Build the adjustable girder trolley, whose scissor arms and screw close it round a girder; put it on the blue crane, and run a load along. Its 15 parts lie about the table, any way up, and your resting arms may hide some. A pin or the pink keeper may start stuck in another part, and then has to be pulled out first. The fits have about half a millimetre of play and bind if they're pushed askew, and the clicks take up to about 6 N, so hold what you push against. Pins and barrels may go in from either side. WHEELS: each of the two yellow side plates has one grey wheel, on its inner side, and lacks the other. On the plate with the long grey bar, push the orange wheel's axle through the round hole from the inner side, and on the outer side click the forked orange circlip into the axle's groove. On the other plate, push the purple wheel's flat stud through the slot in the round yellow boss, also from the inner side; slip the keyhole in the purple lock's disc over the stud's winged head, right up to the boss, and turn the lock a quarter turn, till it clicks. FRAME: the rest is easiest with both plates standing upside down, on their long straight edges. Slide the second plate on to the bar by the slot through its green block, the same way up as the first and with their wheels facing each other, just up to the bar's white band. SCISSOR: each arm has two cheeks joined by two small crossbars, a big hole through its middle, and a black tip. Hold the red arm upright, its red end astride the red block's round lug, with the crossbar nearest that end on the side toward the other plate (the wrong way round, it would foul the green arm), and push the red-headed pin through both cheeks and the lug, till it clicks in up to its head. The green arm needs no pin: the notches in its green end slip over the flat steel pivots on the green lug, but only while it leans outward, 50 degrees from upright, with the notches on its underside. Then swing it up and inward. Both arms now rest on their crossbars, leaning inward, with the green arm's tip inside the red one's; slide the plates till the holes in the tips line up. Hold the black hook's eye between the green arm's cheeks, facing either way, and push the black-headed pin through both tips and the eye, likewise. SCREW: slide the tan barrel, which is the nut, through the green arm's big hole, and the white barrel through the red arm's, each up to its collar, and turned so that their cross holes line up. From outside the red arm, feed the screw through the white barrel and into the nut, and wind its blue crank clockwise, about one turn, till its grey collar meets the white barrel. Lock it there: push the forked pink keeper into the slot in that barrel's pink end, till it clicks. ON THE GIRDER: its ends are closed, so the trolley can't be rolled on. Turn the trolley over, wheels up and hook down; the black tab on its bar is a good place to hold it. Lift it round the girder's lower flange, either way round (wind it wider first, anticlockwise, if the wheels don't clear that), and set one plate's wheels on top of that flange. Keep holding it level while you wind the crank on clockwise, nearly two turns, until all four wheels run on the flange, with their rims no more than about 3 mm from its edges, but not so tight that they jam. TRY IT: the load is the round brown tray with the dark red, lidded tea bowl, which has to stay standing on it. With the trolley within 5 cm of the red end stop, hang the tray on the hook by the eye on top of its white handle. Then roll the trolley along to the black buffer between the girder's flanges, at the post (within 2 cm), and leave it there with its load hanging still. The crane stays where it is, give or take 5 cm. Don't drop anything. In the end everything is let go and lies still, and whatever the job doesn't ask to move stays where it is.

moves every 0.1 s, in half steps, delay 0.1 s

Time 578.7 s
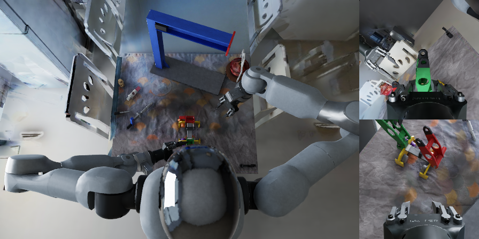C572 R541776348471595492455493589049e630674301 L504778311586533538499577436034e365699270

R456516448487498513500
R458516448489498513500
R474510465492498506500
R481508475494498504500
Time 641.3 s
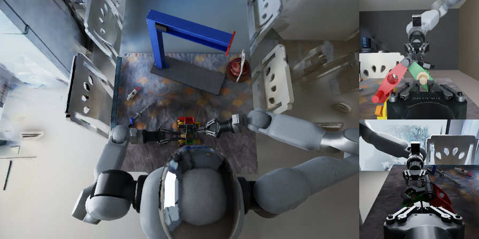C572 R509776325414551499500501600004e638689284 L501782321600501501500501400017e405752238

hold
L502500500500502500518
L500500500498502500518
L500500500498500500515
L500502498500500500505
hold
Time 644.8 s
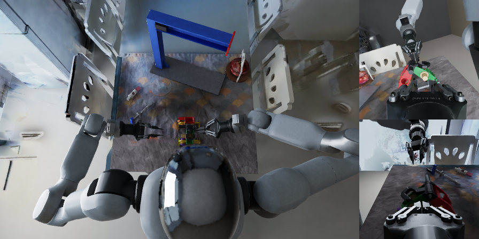C572 R509776325414551499500501600004e638689284 L475768324595532499490529405024e380729238

L470466507527506525500e446418506
L470472507527506527500
L472474509527506527500
L475472513529508525500e478454499
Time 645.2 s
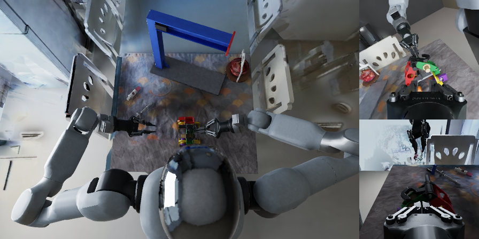C572 R509776325414551499500501600004e638689284 L467762326587549504479544413024e371716239

L475474513527508525500e480456501
L475478513527508527500
L477478515527508525500
L479480515527510525500
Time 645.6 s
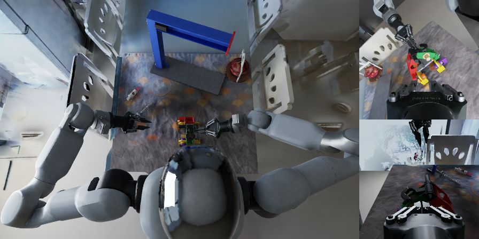C572 R509776325414551499500501600004e638689284 L461757329576564511465555424024e368710238

L479482517527510527500e486468507
L479482517525512527500e484462509
L479486517525514525500
L479488519525512525500
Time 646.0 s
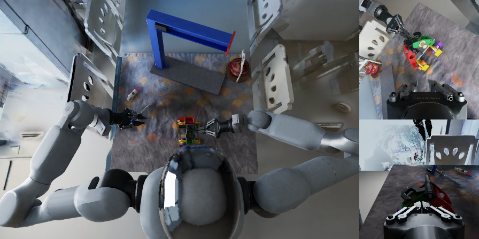C572 R509776325414551499500501600004e638689284 L456753333564574519448560439024e366705240

L481488523523514527500e487470519
L483488523523516527500e483458525
L483494523521516527500
L485496523521518525500
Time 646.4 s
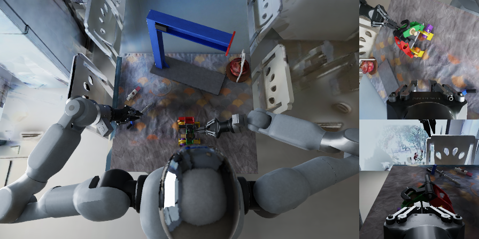C572 R509776325414551499500501600004e638689284 L452751338551582526431557455024e364699244

L485496525519520525500
L485500525517520527500
L485502527517520527500
L487504527515522525500
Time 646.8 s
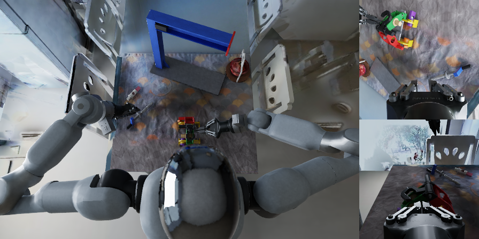C572 R509776325414551499500501600004e638689284 L448751344538587532415546474024e362691251

L487508529513524527500e494432548
L485510531511522528500
L485516531509522528500
L485518533509524528500
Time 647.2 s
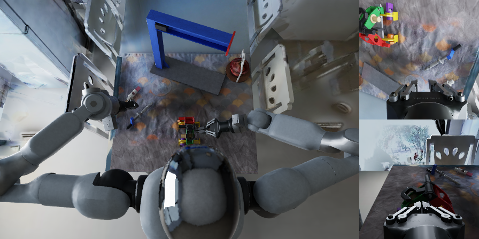C572 R509776325414551499500501600004e638689284 L446752350526590536405530494024e361677261

L485522533507524528500
L486524535505524526500e517446561
L484528537505526526500e523452565
L486528543505526526500
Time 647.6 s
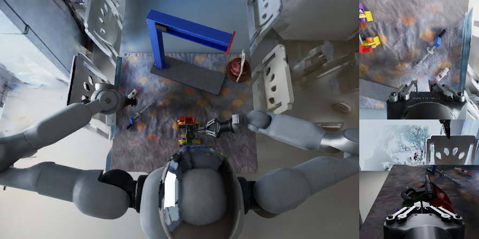C572 R509776325414551499500501600004e638689284 L443756357514592537401510514024e364663275

L486534543503524528500
L486540545501524528500
L488544549501526526500
L486548555501524526500
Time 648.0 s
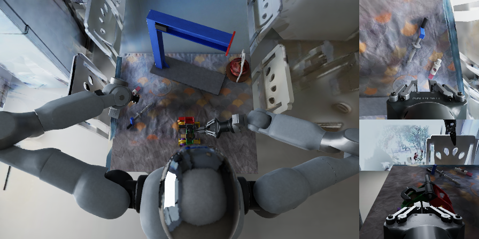C572 R509776325414551499500501600004e638689284 L442763366503592538406490533024e372653290

L490530535499512516500
L494530534499512514500e544476552
L494544546501518518500e561474569
L488548543499516518500
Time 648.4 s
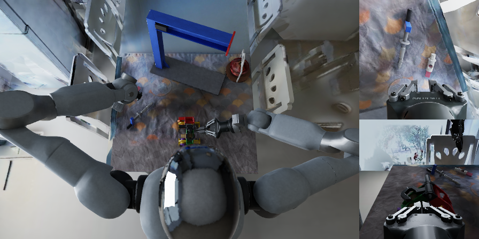C572 R509776325414551499500501600004e638689284 L441771374496592538414478546024e382649304

L488550541499510516500
L490552546499510516500
L494552546499512514500e565504559
L494534536500508510500e554494542
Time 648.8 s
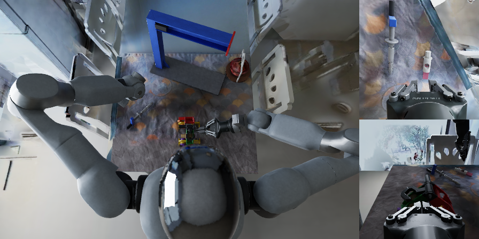C572 R509776325414551499500501600004e638689284 L440782382489592537422469554024e393650316

L489530529500504508500
L491532524500502506500
L493528524500502506500
L495522522e535502522
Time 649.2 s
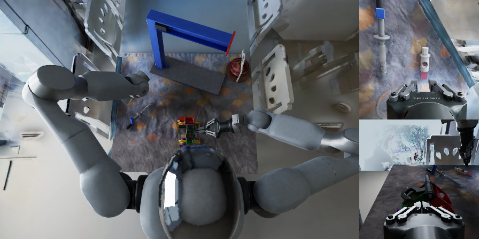C572 R509776325414551499500501600004e638689284 L440789387486592537426465557024e402651323

L497516518502502504500e535496520
L493512514
L494512510
L494514510500500504500
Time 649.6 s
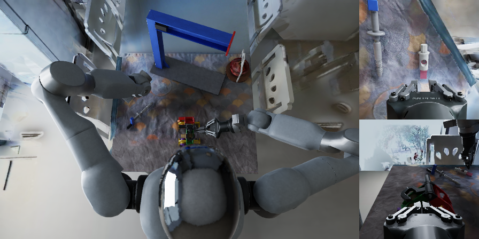C572 R509776325414551499500501600004e638689284 L440792390484591538427463558024e407651327

L497512512e525500513
L497512512e525498513
L492506508
L492502504
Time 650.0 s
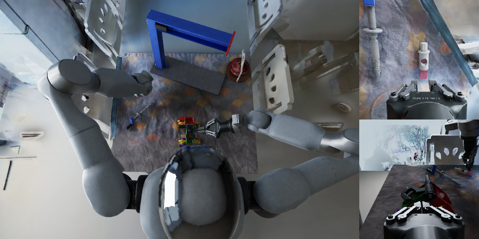C572 R509776325414551499500501600004e638689284 L440795392483591538428462558024e411652329

L496502502
L496500502
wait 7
L494520510502502502500
L491542516502504504500
L489550513
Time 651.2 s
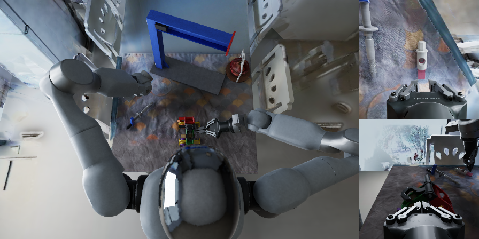C572 R509776325414551499500501600004e638689284 L439797394483590539429461558024e412654330

L489542517
L493522512
L496512504
L500510504
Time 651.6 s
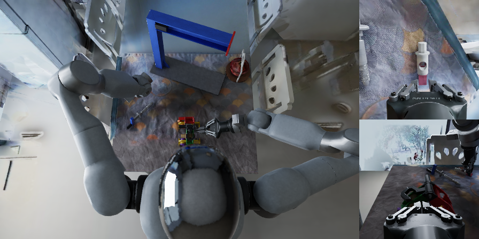C572 R509776325414551499500501600004e638689284 L437804396482590539430460559024e414659333

L500508502500502500476
L502504500500502500476
L500502498500500500484
L500502498500500500484
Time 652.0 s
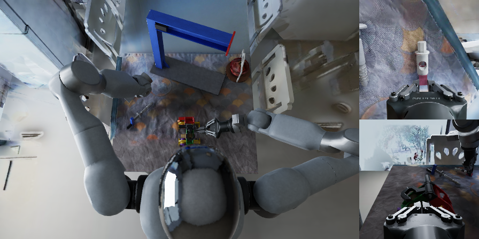C572 R509776325414551499500501600004e638689284 L437805397482590540430460559018e414659332

L500502498500500500484
L500472498
L500442498
L502454502
L502488496
L502504492
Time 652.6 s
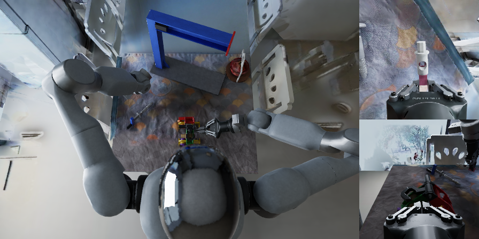C572 R509776325414551499500501600004e638689284 L437797398482590541430460559018e412654331

L500504496
L500502496
L500502496
L500502496
L500502496
L500502496
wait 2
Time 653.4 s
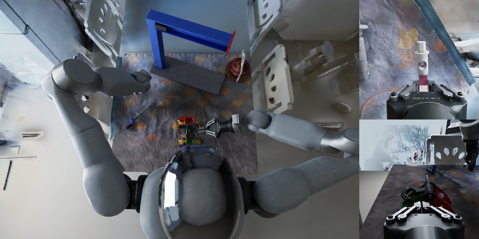C572 R509776325414551499500501600004e638689283 L437797397482590540430460559018e412654330

hold
R518470507492514502525 L529478485499492486490
R537440512484528505525 L559456471499484474490
R535438514484532505518 L573446477499484468490
R522450509484532505505 L569456477498484466490
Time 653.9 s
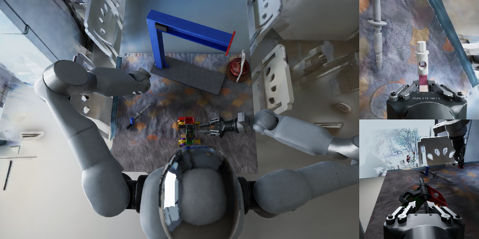C572 R514769328413550507513510599026e641686275 L444792393490592537421470554018e407651327

R514458505482532507500 L559462477498482466490
R512464505482530507500 L557464477499484468490
R506470506482530507500 L555464479499484468490
R504472506482532507500 L555466479499482468490
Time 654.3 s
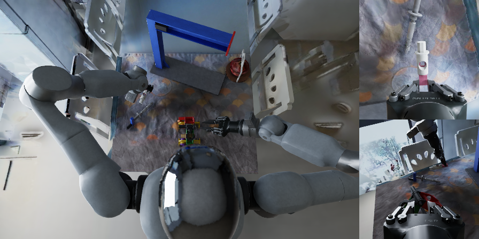C572 R517762330414548519533522592028e644683265 L454786388505593536411488544018e399650321

R502476502480530507500 L553466480499482468490
R500478502480530507500 L553468480500482466490e452522466
R496482506482530505500 L553470480500482466490e452526466
R494482504482530505500 L553474476497484468490
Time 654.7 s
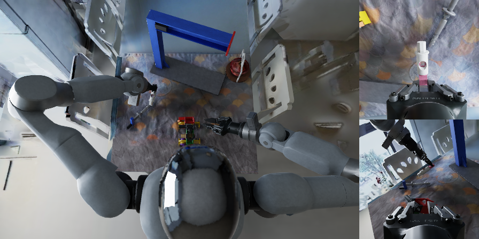C572 R519757333419548535554537575028e645681258 L465778384524590537405514529018e389652314

R490484506480530507500 L553472478497484468490
R490488506480530507500 L551472480499482468490
R484492511482530507500 L551474476499482468490
R481494513482530507500 L553474476498484466490
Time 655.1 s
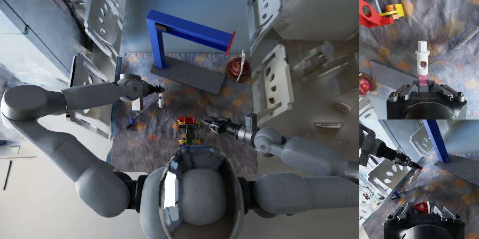C572 R518756336427551546569549554028e645682258 L475773379539583540408536516018e382657309

R473504523482530507500 L551474476498484466490e471538475
R465512534482530507500e483546575 L551476476499482468490
R473508517490514504500e488536545 L555476473497482468490
R486500501 L555474473497484468490
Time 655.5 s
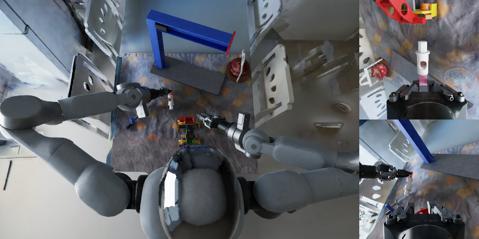C572 R514757342436555554576557531028e643687269 L485768375552572545418557503018e377664304

L553476476499484470490
L549480476499486472490
L539484478499490480490e496528498
L529488487499492486490
